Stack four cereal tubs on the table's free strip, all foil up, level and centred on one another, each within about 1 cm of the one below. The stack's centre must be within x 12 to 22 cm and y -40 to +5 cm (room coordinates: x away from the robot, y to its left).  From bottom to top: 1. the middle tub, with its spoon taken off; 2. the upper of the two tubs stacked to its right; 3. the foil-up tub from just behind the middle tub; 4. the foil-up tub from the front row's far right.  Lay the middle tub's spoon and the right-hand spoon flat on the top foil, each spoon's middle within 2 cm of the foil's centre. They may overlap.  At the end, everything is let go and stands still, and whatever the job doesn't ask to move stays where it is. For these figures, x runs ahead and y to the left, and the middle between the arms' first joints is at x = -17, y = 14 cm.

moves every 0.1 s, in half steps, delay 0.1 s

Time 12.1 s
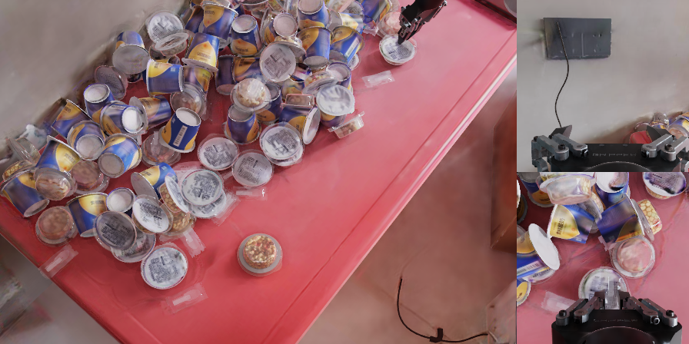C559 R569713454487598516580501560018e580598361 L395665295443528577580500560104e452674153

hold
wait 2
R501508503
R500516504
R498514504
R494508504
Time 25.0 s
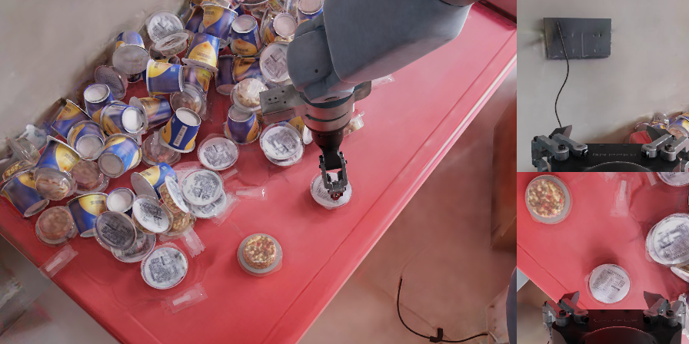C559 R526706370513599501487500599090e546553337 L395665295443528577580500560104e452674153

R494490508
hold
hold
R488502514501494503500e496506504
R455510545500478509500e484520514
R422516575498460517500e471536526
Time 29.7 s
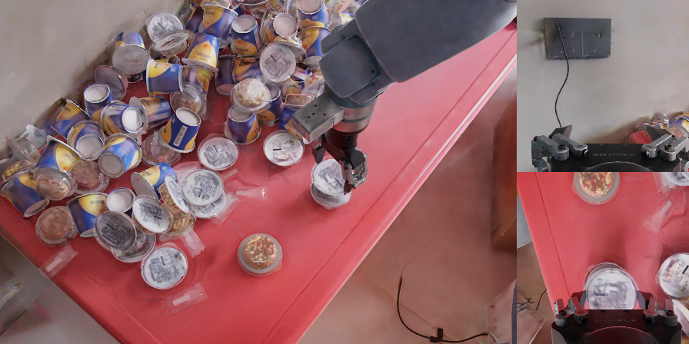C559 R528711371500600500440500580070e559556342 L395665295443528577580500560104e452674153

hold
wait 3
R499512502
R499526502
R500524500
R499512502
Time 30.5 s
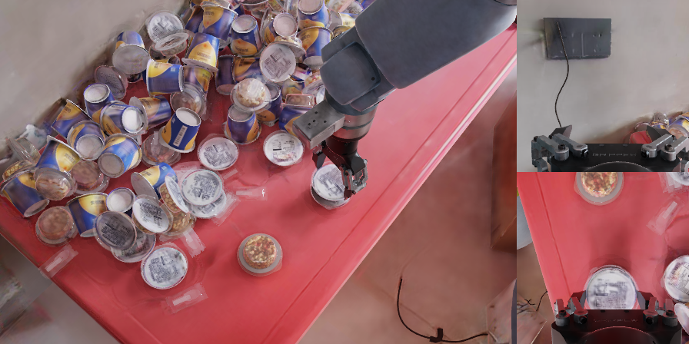C559 R528714370500600500440500580070e559557343 L395665295443528577580500560104e452674153

R498504504500500500519
R500502504500500500519
R499500502500500500515
hold
hold
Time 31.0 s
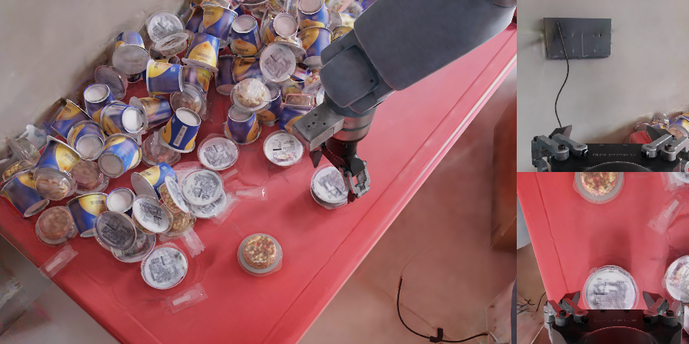C559 R528715370500600500440500580088e559557344 L395665295443528577580500560104e452674153

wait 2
R500480500
R500458500
R484434510
R469422513
R453426523
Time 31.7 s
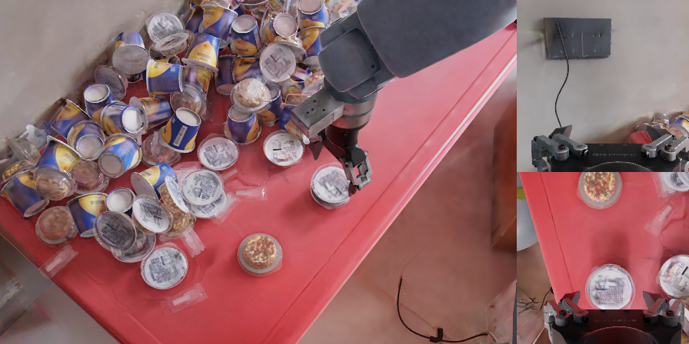C559 R527706370501600499440502580088e560553340 L395665295443528577580500560104e452674153

R446436527
R466464519
R487486512
hold
hold
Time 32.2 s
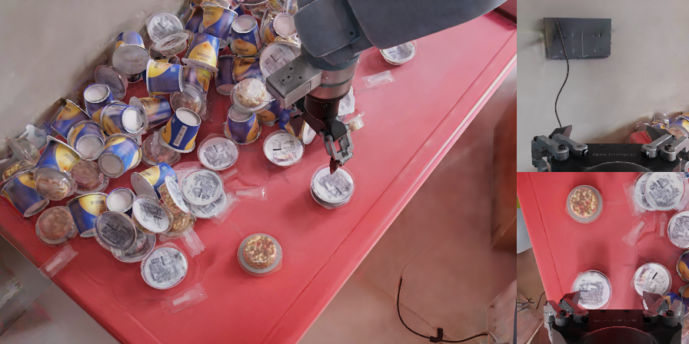C559 R519696374500600500440500580088e558549336 L395665295443528577580500560104e452674153

R491504509502502501500e496506504
R459514529503508504500e480522521
R415530549502516505500e459548542
R381544559500522509500e445572555
R364556557498526513500e441588560
R366562549494530513500e445596555
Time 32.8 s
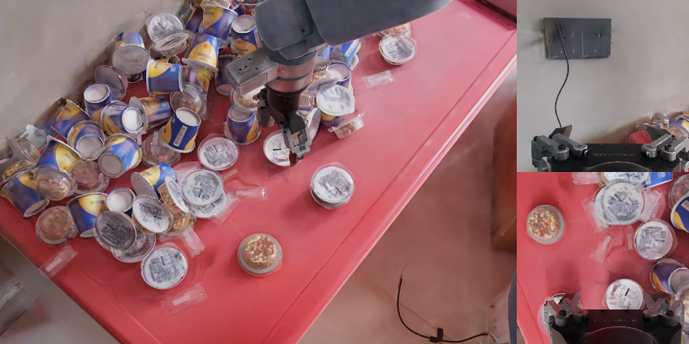C559 R501702382496600500451498587088e551559343 L395665295443528577580500560104e452674153

R380560538491530513500e453596548
R405550528492526512500e469580536
R444532519495518506500e483552521
R476512508498508504500e494522508
R494502504
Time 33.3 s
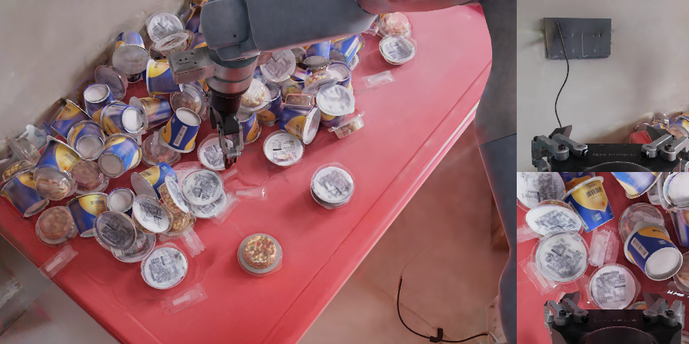C559 R478714389487599496470500595088e542577352 L395665295443528577580500560104e452674153

hold
hold
hold
R500508500
R498516499
R498522499
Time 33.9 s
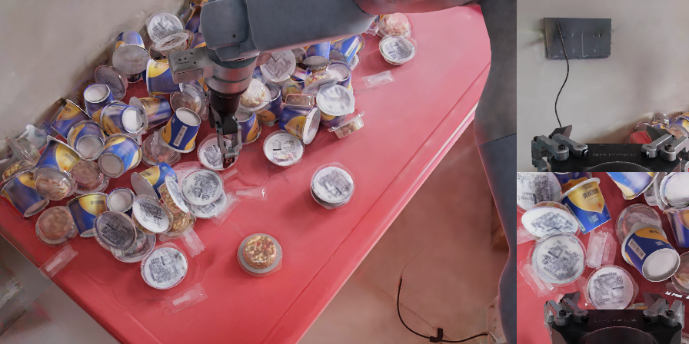C559 R478715389487599496471500596088e542578353 L395665295443528577580500560104e452674153

R496520500
R496520500
R494520499
R496512500500500500474
R496504500500500500474
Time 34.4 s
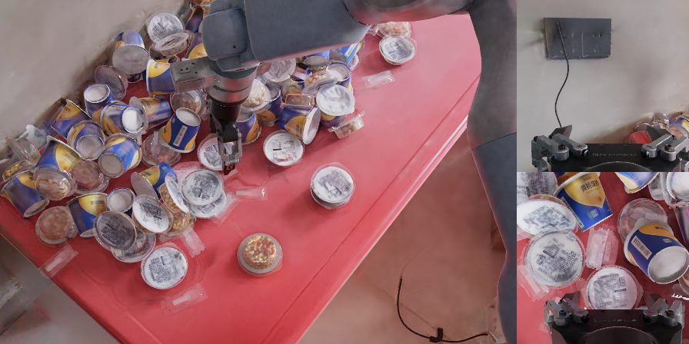C559 R478720389487599496471500596085e540581354 L395665295443528577580500560104e452674153

R495500502500500500481
R496500500500500500493
R498500499500498500493
R498500499500498500493
R506484492
R517466484
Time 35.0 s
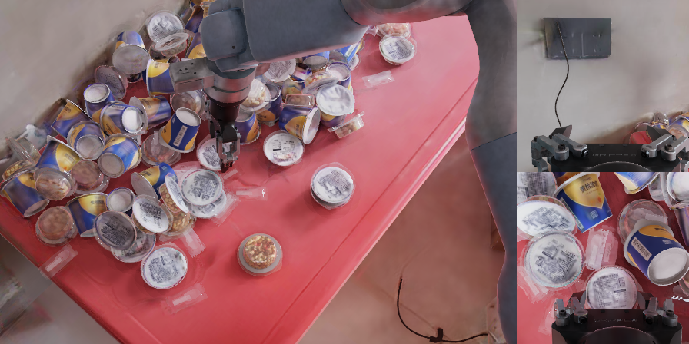C559 R477719388487599495471500596070e541580353 L395665295443528577580500560104e452674153

R527448478
R534442472
R530446472
R525456477
R516476486
